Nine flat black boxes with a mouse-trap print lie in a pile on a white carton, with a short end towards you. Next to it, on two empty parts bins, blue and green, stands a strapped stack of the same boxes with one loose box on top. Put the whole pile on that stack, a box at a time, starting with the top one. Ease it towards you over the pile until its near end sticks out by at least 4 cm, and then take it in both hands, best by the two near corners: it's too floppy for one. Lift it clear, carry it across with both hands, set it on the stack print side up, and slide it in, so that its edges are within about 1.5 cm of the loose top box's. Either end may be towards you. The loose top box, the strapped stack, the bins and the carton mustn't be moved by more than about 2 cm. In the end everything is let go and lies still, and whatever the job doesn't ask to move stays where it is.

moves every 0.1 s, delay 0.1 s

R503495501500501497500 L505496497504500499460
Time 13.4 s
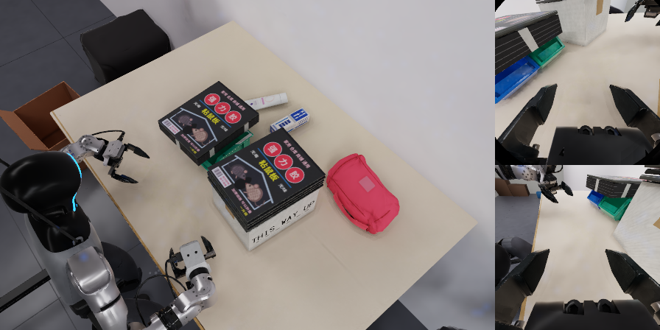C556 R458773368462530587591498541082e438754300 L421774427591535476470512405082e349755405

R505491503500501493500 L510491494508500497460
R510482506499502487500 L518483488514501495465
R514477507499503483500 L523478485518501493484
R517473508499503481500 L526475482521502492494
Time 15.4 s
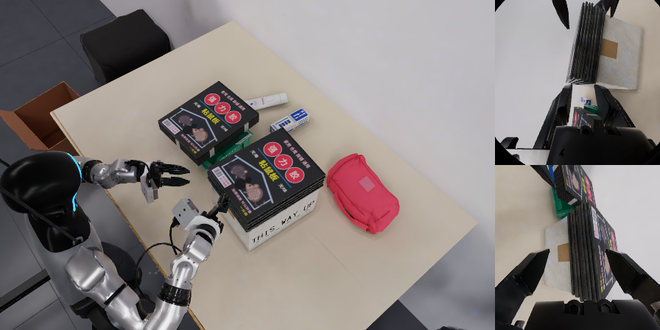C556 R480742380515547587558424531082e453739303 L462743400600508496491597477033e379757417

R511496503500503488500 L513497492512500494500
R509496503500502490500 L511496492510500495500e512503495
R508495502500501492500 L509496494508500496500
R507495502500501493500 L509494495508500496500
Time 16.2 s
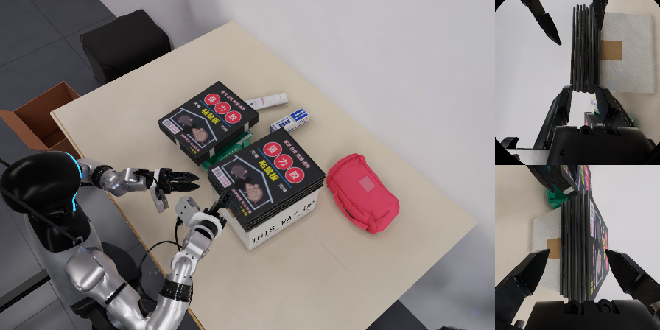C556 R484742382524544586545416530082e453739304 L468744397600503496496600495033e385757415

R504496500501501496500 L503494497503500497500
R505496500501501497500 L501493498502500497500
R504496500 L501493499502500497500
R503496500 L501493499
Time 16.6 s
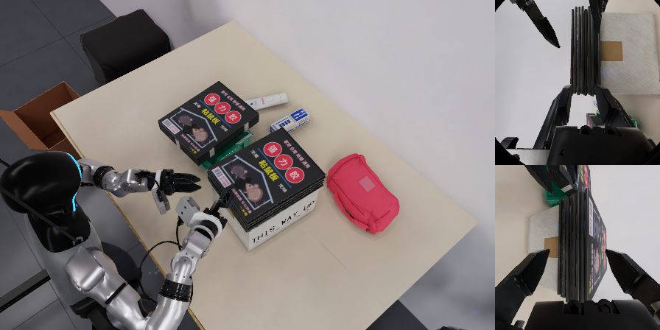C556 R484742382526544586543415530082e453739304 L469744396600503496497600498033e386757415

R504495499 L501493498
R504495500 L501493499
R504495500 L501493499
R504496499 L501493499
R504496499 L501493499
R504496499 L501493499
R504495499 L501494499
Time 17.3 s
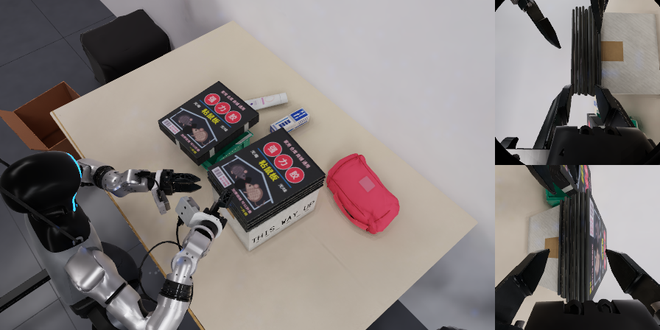C556 R484742382525544586543415530082e453739304 L469744396600502496498600498033e386757415

R504495499 L501496499
R504495499 L500498499
R504496499 L500498499
R504496499
R504496499
R503496499
R503496499
R503496500
R503496500
R503497500
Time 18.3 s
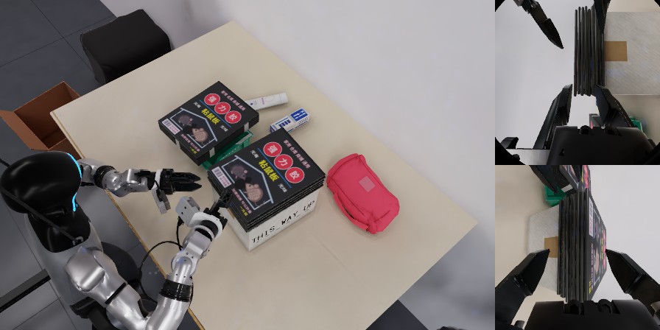C556 R485742382526544586543415530082e453739304 L469742396600500496500600499033e386757415

R503496500
R503496500
R502496500
R508500501 L505494500
R514504502 L510488501
R518510504 L514486503
R518514504500501499500 L515490508499500502500
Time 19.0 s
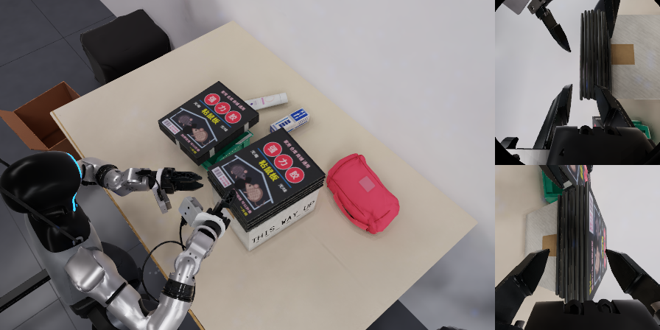C556 R487743383526543586543415530082e454739305 L471739395600499495501600500033e389756416

R513516503 L512495509
R509516503 L510500508
R499509498 L506502506
R490505492 L503501505
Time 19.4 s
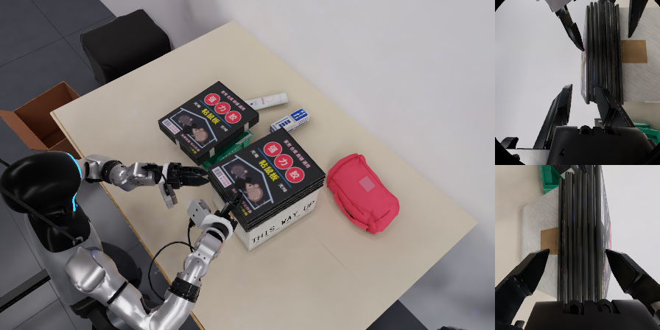C556 R491748384527542587543414528082e454741306 L475737397600500495500600500033e392754417

R480503484 L501500503
R473502481 L501500503
R473501483 L501500503
R476501486 L501500503
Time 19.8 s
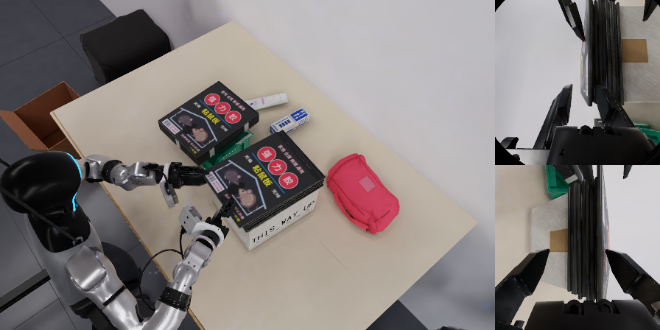C556 R485748379529540587541413527082e450741301 L475737397600501494499600500033e393754417

R488490490501499498500 L501501503
R498479491503499495500 L501501503
R506474492506499491500 L499501503
R510472491509499487500 L498502502
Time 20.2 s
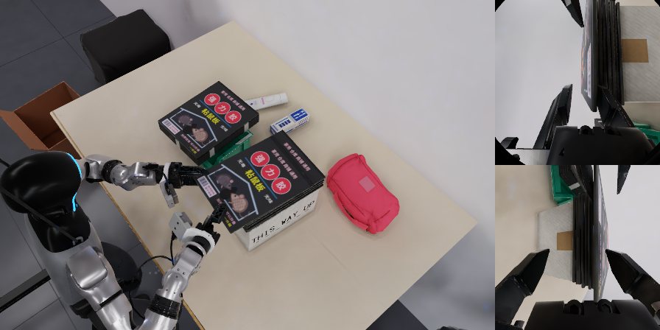C556 R481747375529541587540413527082e446741297 L475737397600500495500600500033e393754417

R514481488511499484460 L495503501
R515488487512499482460 L493503500
R512493490509499485464 L494503500
R509495492507499487484 L495503500500501500500
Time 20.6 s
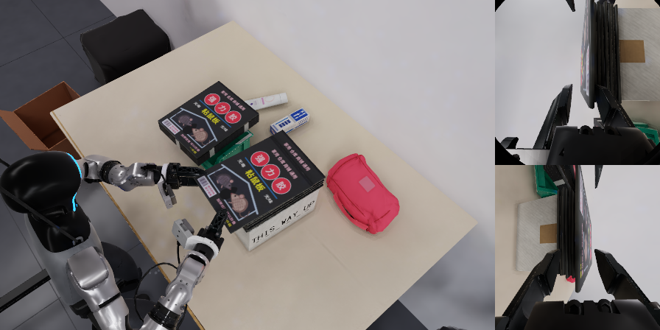C556 R485740372533523592524404515044e443743295 L474737397600500494500600499033e391754417

R508497493507499489494 L495504500
R508499492507499490500 L495503500
R507499492506499491500 L496502499
R505499494504499494500 L497502500
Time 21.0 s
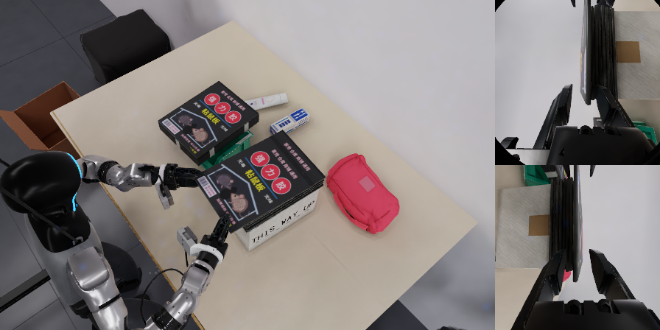C556 R488739369534511593511401508033e441745295 L472738396600500493500600499033e390755417

R505499494504499494500 L497503500
R506498494505500493500 L496504501
R505498495505500493500 L496503501
R503497497503500495467 L498502502500500501467
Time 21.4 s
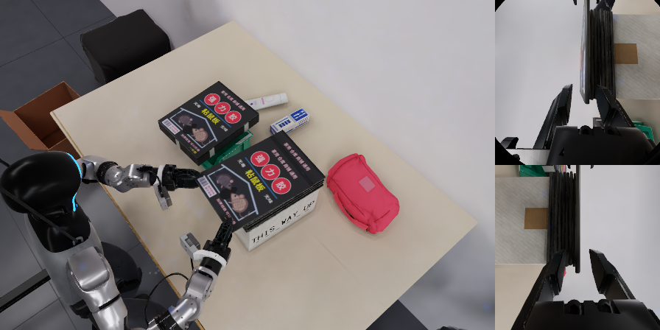C556 R490740367534504594504400503033e440747295 L471738396600500493500600499033e389755417

R501497499501500498467 L499502501500500501467
R501497500501500499481 L499503502500500501481
R501499500500500500494 L500501501500500500494
R500499500500500499494 L500501501500500500494
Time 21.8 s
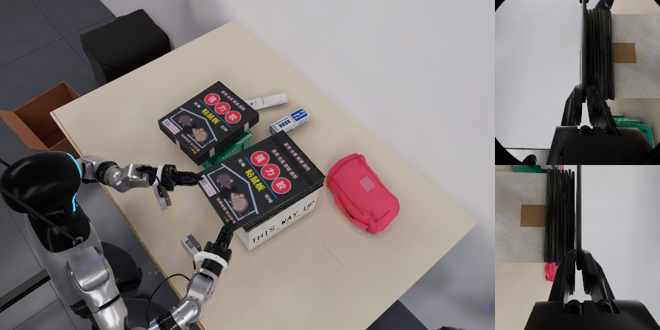C556 R490739367534501594501400501007e440747296 L471738396600501493499600499007e389755417

R500499499500500500494 L500501501500500500494
hold
hold
hold
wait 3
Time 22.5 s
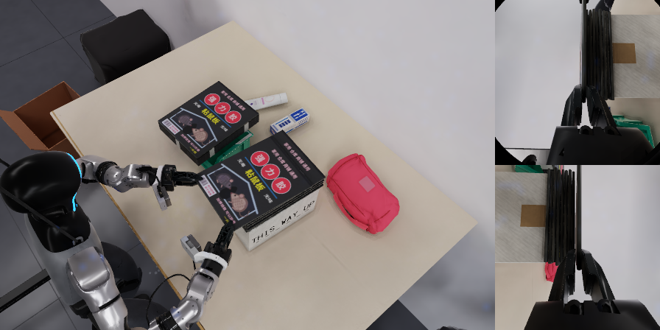C556 R490739367534502594501400501007e440747296 L471739396600500493500600499007e388755417

hold
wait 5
R499489503 L498490504
R498479505 L496480506
R490478518501499499494 L488479517500498500494
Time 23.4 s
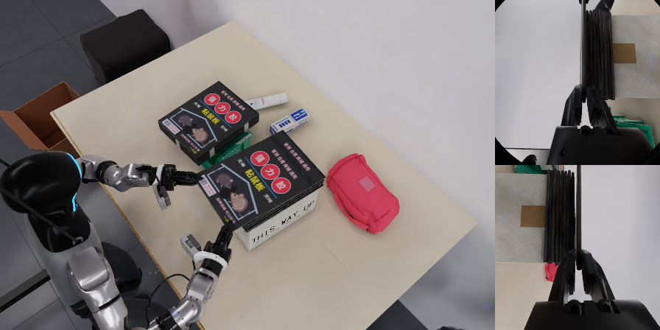C556 R490738367534502594502400502007e441747296 L470737396600501492499600499007e388755418

R484483528501498499494 L481484527499497500494
R487492523 L484492522
R486497524500499500494 L484497523499498500494
R484499528500498499494 L481500527499497500494
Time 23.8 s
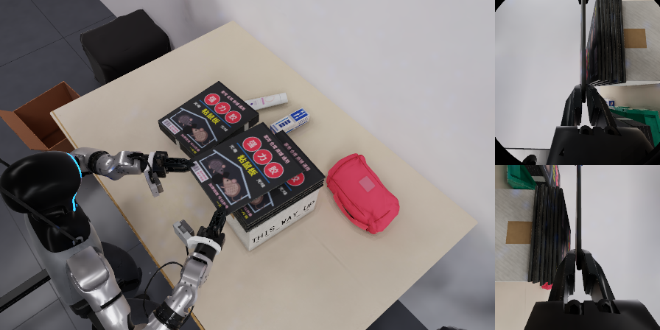C556 R485733375531502595502400502007e443747298 L465732403600500494500600500007e382751421

R479499536 L476499534500497500494
R485500526 L483498525
R485500526501499499494 L483498525499498500494
R483499530501498499494 L481500528498497500494
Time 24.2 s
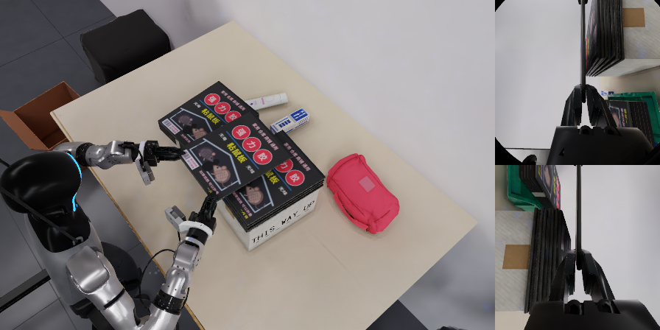C556 R479733384528503596502400502007e446750303 L459732412600500497500600500007e373749423

R479499537 L476499535499496500494
R485499526501499499494 L483498526
R484499526502499499494 L483498526499498499494
R482498530501498498494 L481499529499497499494e480494494
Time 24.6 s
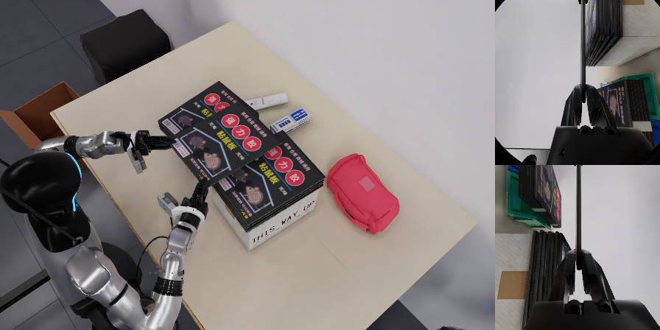C556 R473734395525503597503400503007e449753312 L451733422600501500499600500007e362744422

R478499537 L476498535500496499494
R484497527502499498494 L483497526
R484503527502499498494 L483502526
R482507529501498498494 L481508528499498499494
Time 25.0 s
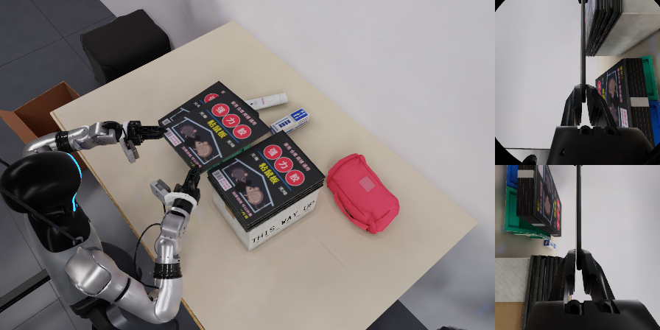C556 R467734405522503597503400503007e450756321 L444733431600501504499600500007e355742421

R478511536501497498494 L476511533499497499494
R484506525501498497494 L483506525499497499494
R485510523502499497494 L485511523
R485516524502499497494 L484518524500498499494
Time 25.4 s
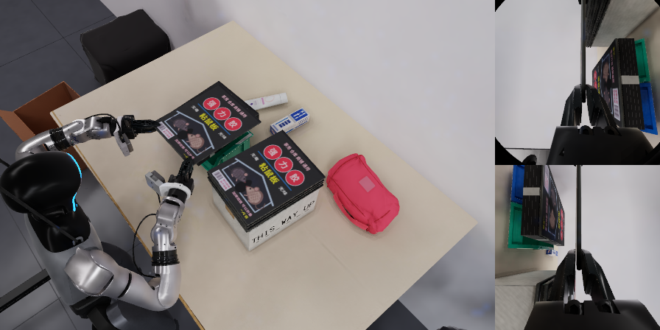C556 R461739414519504598503400503007e448758329 L438738440600501506499600499007e352741419

R482524529501498498494 L481525527500497499494
R486516521501499497494 L485519520499497499494
R487518520501499497494 L486521520499497499494
R486520522501499497494 L485523522499497499494
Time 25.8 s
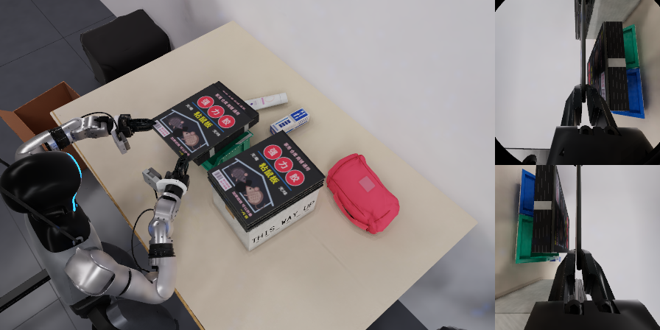C556 R456746422518503598503400503007e445760334 L433745447600502507498600499007e352742418

R488517519501499497494 L488520518
R492514512501499497494 L492518512
R495513506502500497494 L496517507
R496508504501500497540 L497512505500499499540
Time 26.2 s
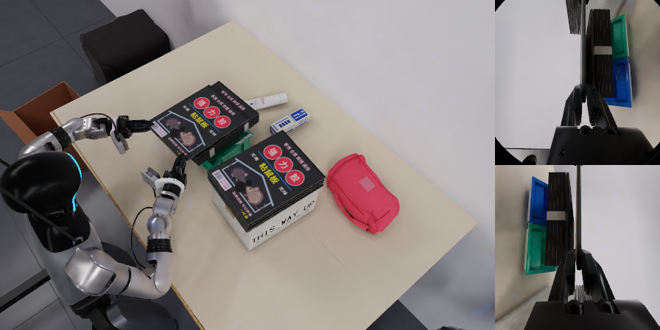C556 R453753426516503599503400503007e443762337 L430752451600502509498600499007e353743419

R497502503501500497540 L497505503500499499540
R493497503501498497530 L499501501500499499538
R491495504502498497509 L500500500499500499518
R491494504502498498500 L500501500499500500506
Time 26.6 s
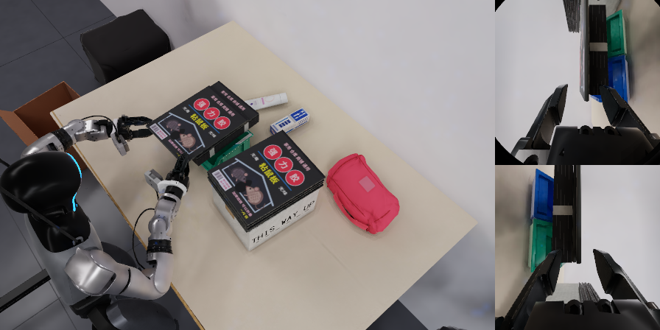C556 R455756426519504598503400503045e442762337 L429755452600501510499600500051e354744419

R491495504502498498500
R491495504501497498500
R490495504502497498500
R482496497501497498500 L492500493
R475497490502498498500 L485501485
R467495485502497497500 L482498479
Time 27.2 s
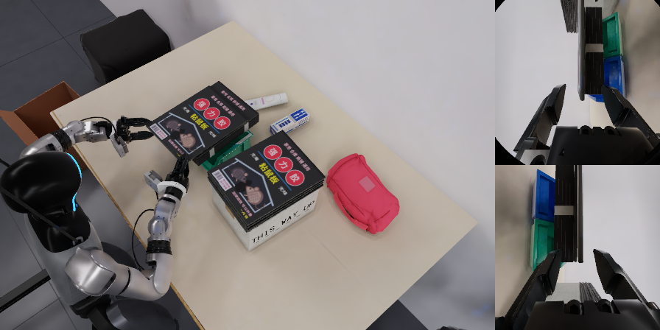C556 R454757425519504598503400503046e442763336 L427757451599503510497600499054e353744417

R467494484502497497500 L484493478501499496500
R475492491502497497461 L490493486501499496460
R483491498503497497461 L496493494501500497460
R489492502503497497475 L500495500501500498466
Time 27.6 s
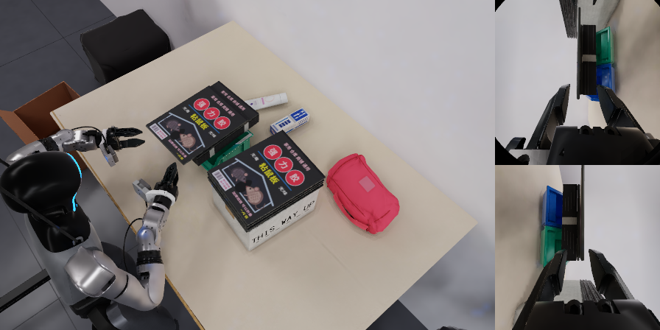C556 R448758420519504598503400504022e438765331 L422757444599501510499600498031e346743412

R489493503502497498495 L500498500500500500486
R489493503502497498500
R490494503502498498500
R489493503502497498500
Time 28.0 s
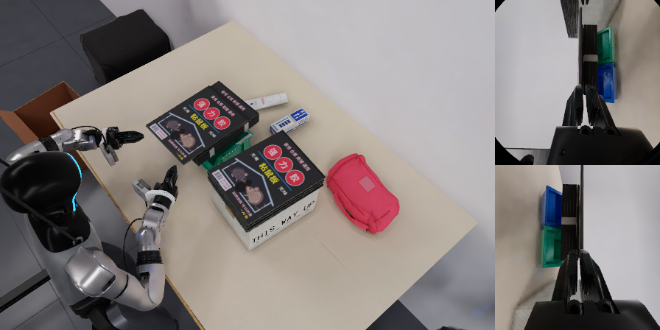C556 R448758420519504598502400504003e438765330 L422756444599501510499600499005e346743412

R489493503502497498500
R496493508502497498500 L506499506500496499500
R502493514502497498500 L512500511500492499500
R508494519502498499500 L517500515500489499500
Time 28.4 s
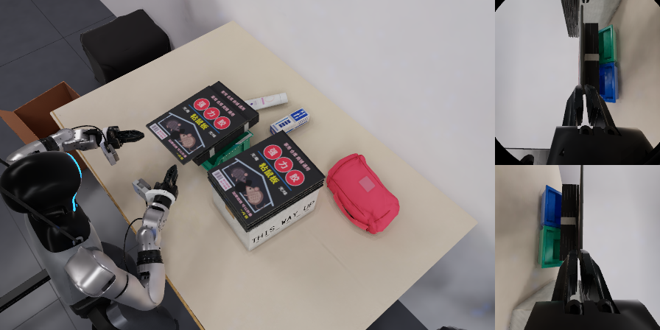C556 R449757421519504598501400504003e439765331 L423755446599500512500600500005e346744412

R508495519 L516503514499489500500
R506496517 L514503513499490501500
R504496514502498499500 L511503510499492501500
R499495511502497499500 L508503506500495501500
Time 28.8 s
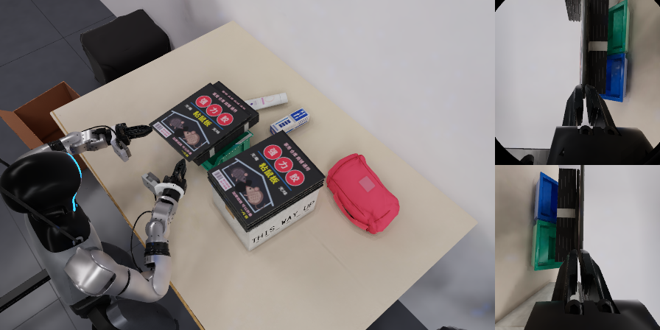C556 R454758425520504598501400503003e442763336 L428755451597500525501600499005e350748413

R497494510502497499500 L507503504500497501500
R496493510502497499500 L507502504500497501500
R497493510502498499500 L507502504500497501500
R497493510502497499500 L507502504500496501500
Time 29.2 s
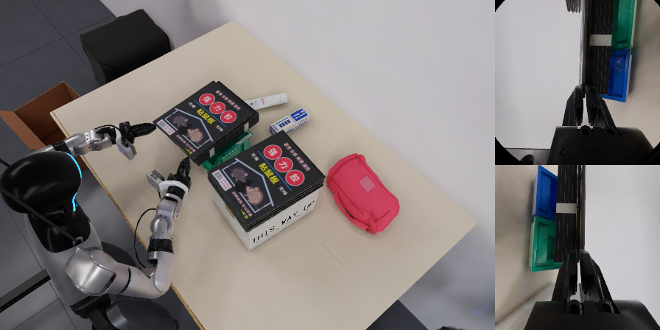C556 R457758427519504598501400504003e443762338 L431755453595500530500600498005e352749413

R497493511502497498500 L508502503501496501500
R496493510502497498500 L507502502
R494493507502498498500 L505502501
R491493506502497499500 L503501499
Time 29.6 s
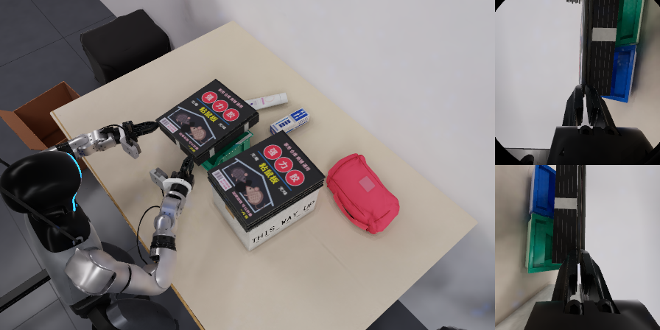C556 R459758429519504598501400504003e444761339 L433755455594500534500600498005e353751414

R490491506503497499500 L501502499
R490492506503497499500 L501502499
R490492505502497498500 L501502499
R490492505502497498500 L501502499
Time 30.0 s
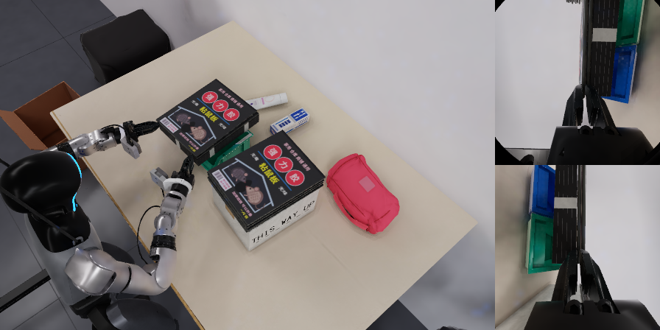C556 R459758429519504598502400504003e444761339 L433755455594500534500600498005e354751414

R490492505502497498500 L501502499
R490492505502497498500 L501502499
R490492505502497498500 L501501499
R490492505502497498500
R491493504502498498500
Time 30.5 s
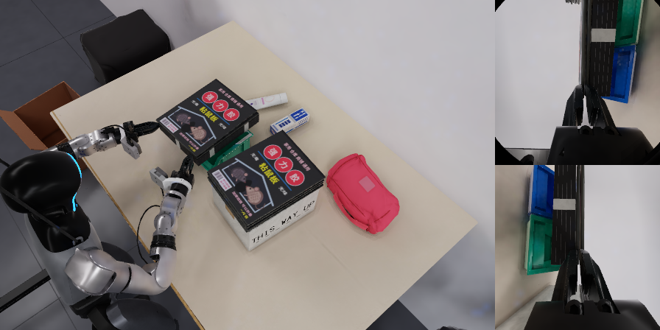C556 R458758430519503598502400503003e443761340 L433756455594501534500600499005e354751414

R494496503
R497498502
R498498501
R499498501
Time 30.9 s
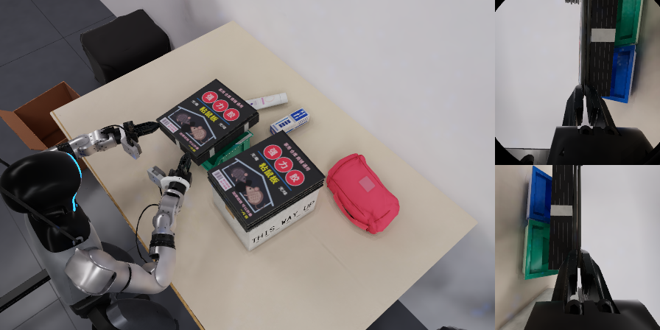C556 R456756430517502598501400502003e443761340 L433756455594501534500600499005e354751414

hold
R499499501
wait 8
R493498492 L493499492
R486497484 L487497484
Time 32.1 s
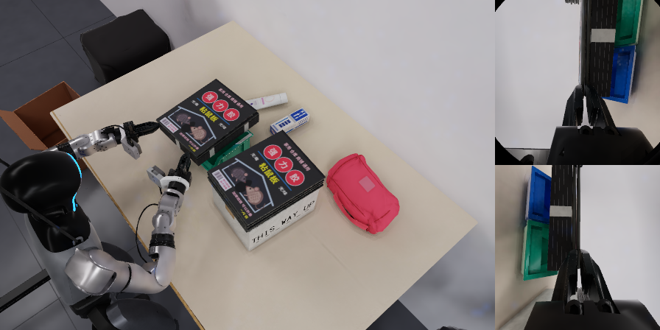C556 R456756430517501598501400501003e443761340 L433756455594501534499600499005e353751413

R490494474498501503540 L493492473500502499528
R500493469496502505540 L503486467501504498528
R505492472496502505540 L508488468501505499517
R509492473496503506540 L511490468501505500500
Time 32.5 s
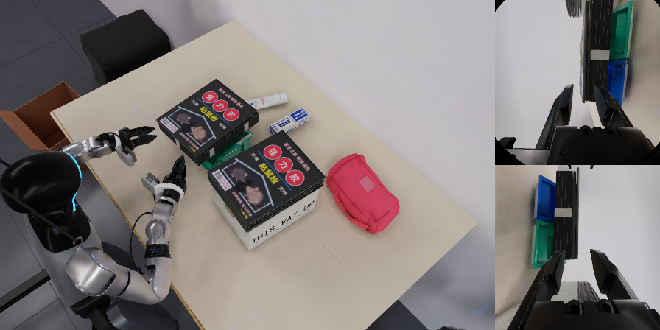C556 R454756423518505598502400504036e442763334 L431754447595501531500600498031e349751410

R511493471495503508533 L514492466500506500500
R514493468494504508517 L517493462500507500500
R510494477497502506500 L512495472500505501500
R512494478497503506500 L514495472500505501500
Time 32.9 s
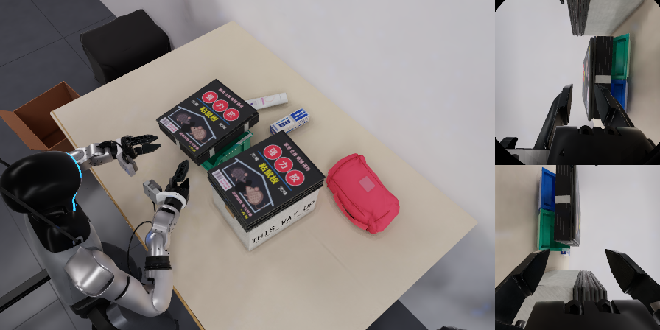C556 R458752413522512597509401510081e444762325 L437750434597499524501600499033e350753408

R516495475495503507500 L517494470500505501500
R519493470494504508500 L522492464500507500500
R514494478496503507500 L515496473500505501500
R515494479496503507500 L516497474499505502500
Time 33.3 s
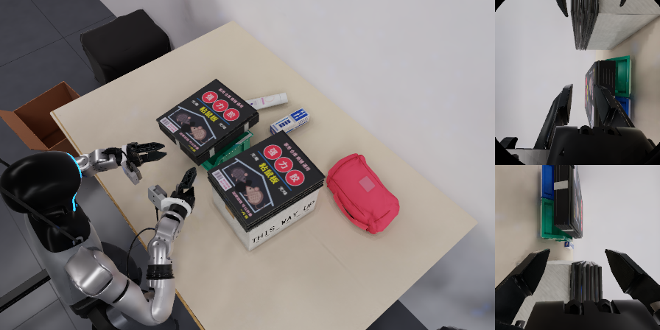C556 R463750405524518595516402515081e445759320 L443747424598499518501600499033e355757408

R518494477495503507500 L520496471499506502500
R522493472493504508500 L525494465500507501500
R515494479496502506500 L517499474500505501500
R516494479496502506500 L517499474500505502500
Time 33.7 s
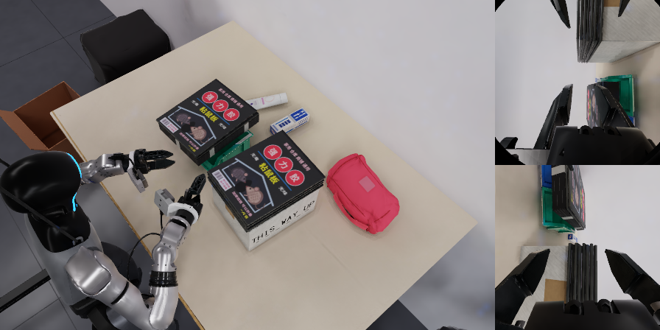C556 R469747397526525593524405519081e447756315 L450744415599499511501600499033e363760409

R519495477495503507500 L520497472500506502500
R524494472493504508500 L525493465500507501500
R518497479495503507500 L517498474500505501500e525509492
R521500483495503506500 L520501480500505502500
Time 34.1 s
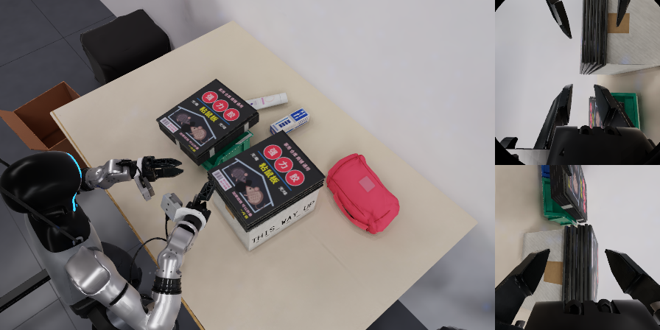C556 R475745390527532591531408523081e449752311 L457740406600499505502600499033e373763409

R523502486496503506500 L523500483501505502500
R526503485495504505500 L526498482501505502500
R522501487496503505500 L521501484500504502500
R519501489497502504500 L517502488500503502500
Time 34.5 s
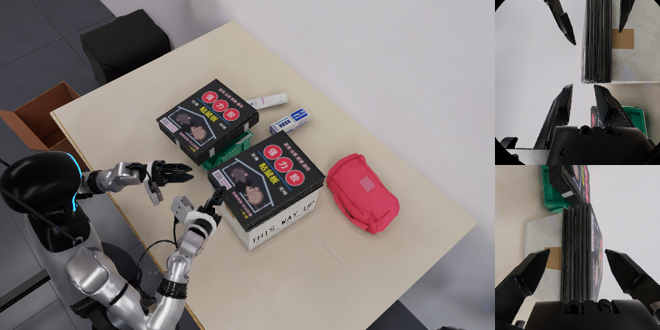C556 R482745387527538589537411526081e450750310 L465739400600499500501600499033e382764408

R516501491498502503500 L514502491501503501500
R514502493498502502500 L513501493
R512501494498502502500 L511501493
R511501494498501502500 L510500493500502500500
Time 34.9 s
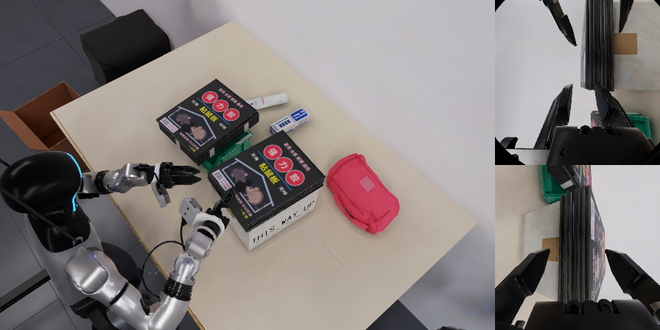C556 R486746385527540587540413528081e452748310 L469739399600500498500600499033e387763408

R510502494 L509500493
R510502495498501501500 L509499493500503500500
R510501495 L509499493
R508501495 L506500494
